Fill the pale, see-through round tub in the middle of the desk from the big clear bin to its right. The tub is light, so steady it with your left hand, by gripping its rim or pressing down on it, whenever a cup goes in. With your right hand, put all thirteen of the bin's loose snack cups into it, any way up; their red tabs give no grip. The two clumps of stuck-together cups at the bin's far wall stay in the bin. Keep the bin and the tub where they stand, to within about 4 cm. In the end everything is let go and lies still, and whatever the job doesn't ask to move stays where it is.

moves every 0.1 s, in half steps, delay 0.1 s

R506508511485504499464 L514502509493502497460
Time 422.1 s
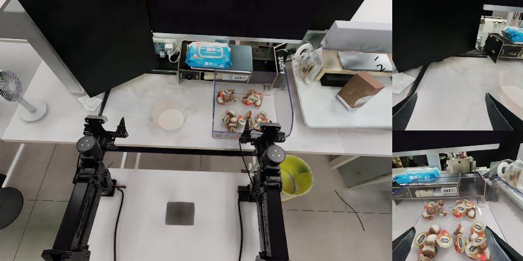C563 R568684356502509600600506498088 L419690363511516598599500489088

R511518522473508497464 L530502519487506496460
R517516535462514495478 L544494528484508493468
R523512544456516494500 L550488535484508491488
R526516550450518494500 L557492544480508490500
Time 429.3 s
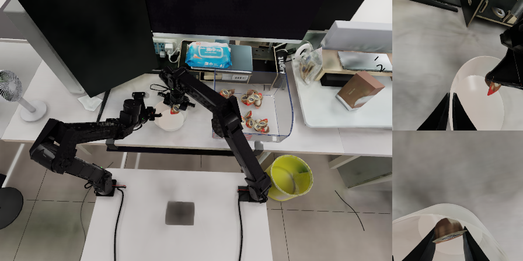C563 R481717388489599507594513469031 L457711385538561570592471475005

R491512504504500499514
R496500503504500499513
R498494500504500499508
R500492500
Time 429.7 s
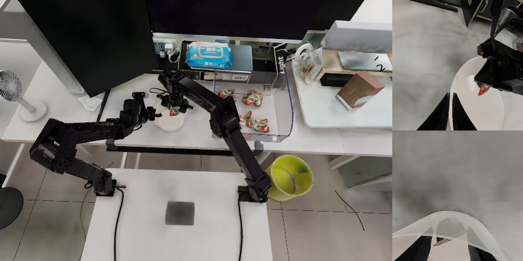C563 R479721388488599508594514469043 L457711385538561570592471475005

R500490502
R503488504
R503488504
R502488502
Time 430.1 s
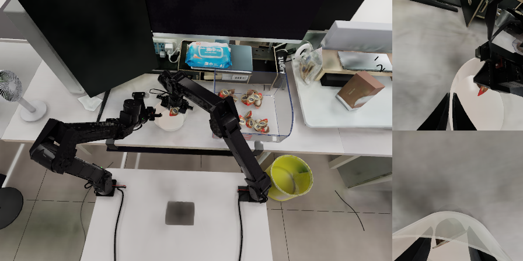C563 R480721388489599509594513469043 L457711385538561570592471475005

R500492500
R500496500
hold
hold
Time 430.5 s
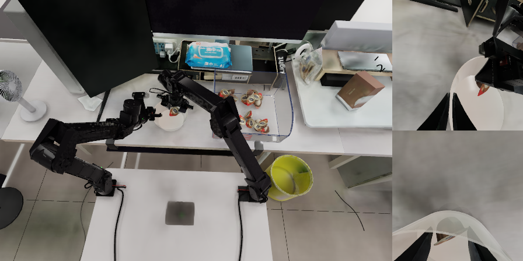C563 R480720388489599509594513469043 L457711385538561570592471475005

R509470496
R519440492
R538408488498508500500
R556394485494516501500
R575396479490520500511
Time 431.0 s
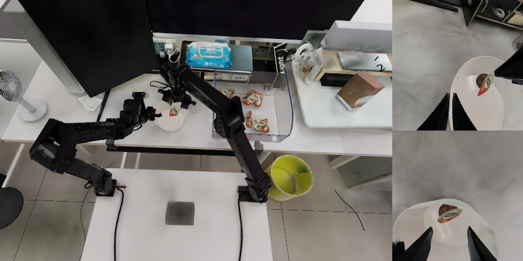C563 R485703386489599510593514465043 L457711385538561570592471475005

R586400473490522500511
R598412471490522500506
R604420471490522502500
R617440473488522500500
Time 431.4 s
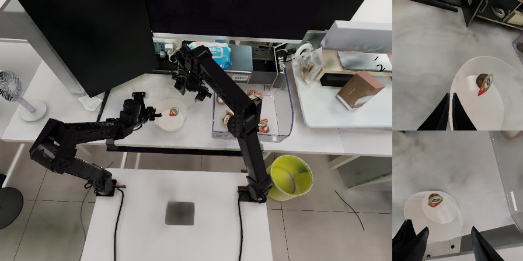C563 R504683382489599508586514451053 L457711385538561570592471475005

R623454474488522500500
R630482475488522500500
R632502476490520502500
R628526479493518504500
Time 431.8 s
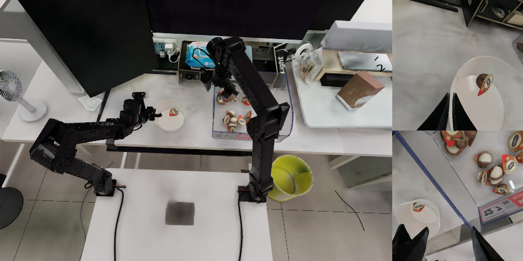C563 R530677377490599503576509436053 L457711385538561570592471475005

R623542484494518503500
R611564486494516503500
R602580488494516503500
R576590493495516505500
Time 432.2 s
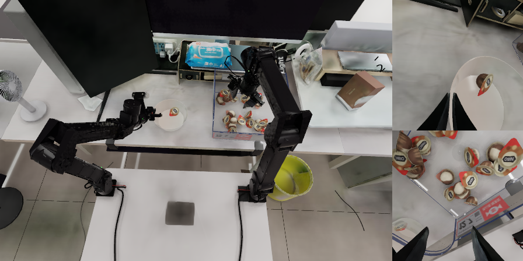C563 R554687372490599499566506425053 L457711385538561570592471475005

R555594499497514505500
R527580503499510504500
R509566504499508504500
R499540506
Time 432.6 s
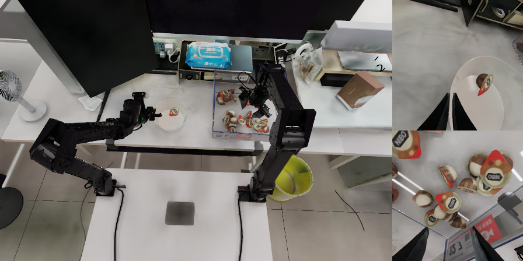C563 R561702371488599499559506420053 L457711385538561570592471475005

R497522505
R498510502
R498510498
R498510498
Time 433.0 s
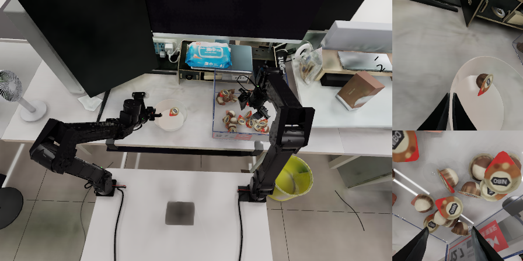C563 R561703372488599499559506420053 L457711385538561570592471475005

R498510498
R498506498
hold
hold
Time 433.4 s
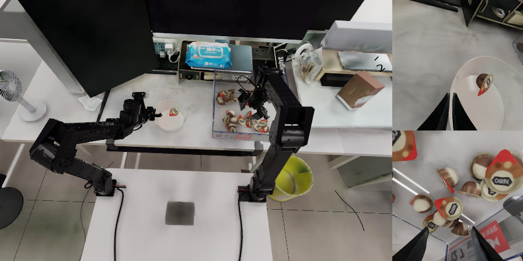C563 R561704372487599498559506419053 L457711385538561570592471475005

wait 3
R498528500500500512500
R494556503503500526500
R489566506504498522500
R482560510505496513500
R483544509505496507500
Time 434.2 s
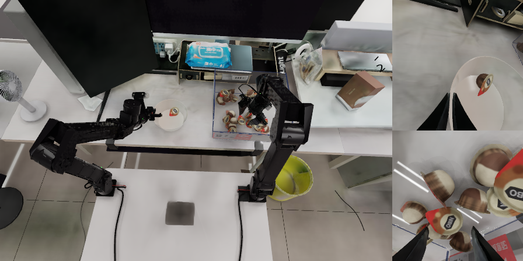C563 R559716371475597498556513418053 L457711385538561570592471475005

R487534507
R493516505504498501460
R495504505502498500460
R496498503500498500473
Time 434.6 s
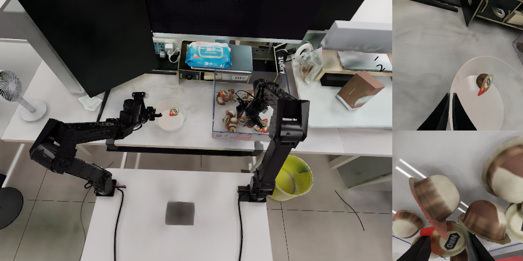C563 R558720372474596499556515419031 L457711385538561570592471475005

R498498502500498500482
R498498500500498500482
R498498500500500500482
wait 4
R504470501
R508438500
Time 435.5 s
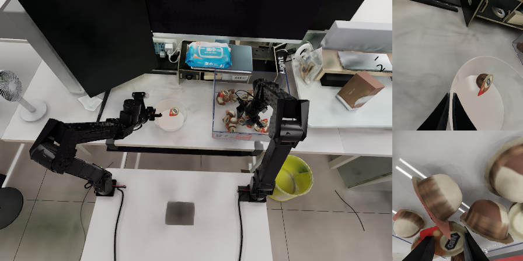C563 R558719372474596499557514419031 L457711385538561570592471475005

R498402500504498497490
R485384497
R458380496501498496490
R440386495501498494490
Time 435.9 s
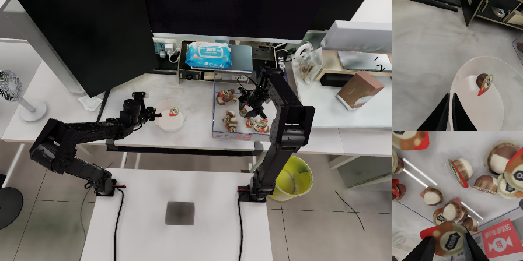C563 R554698374475597502559516421031 L457711385538561570592471475005

R416402496
R402416501501502494490
R388442502501502494490
R380462503501502494490
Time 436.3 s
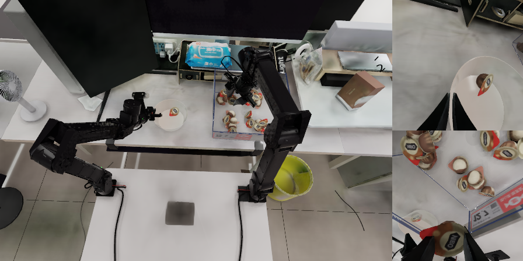C563 R531679375479598504562517424031 L457711385538561570592471475005

R375486508501504494490
R374504511501504494490
R376528514503504493490
R381542515503504493490
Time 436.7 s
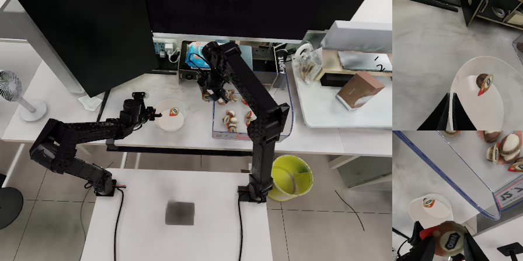C563 R509680376481598503564515425031 L457711385538561570592471475005

R386556520505504495490
R390566524507504495490
R397578526507504495490
R403588525507502495490
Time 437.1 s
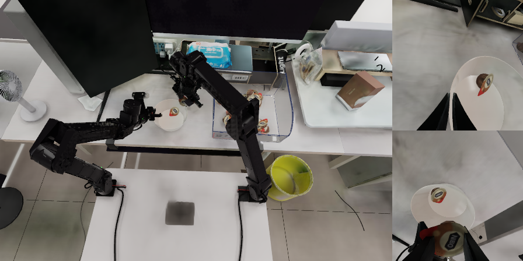C563 R484696379486599505565513425031 L457711385538561570592471475005

R421590524507502496490
R433588523507502496490
R450574524508502498490
R463568521506502499490
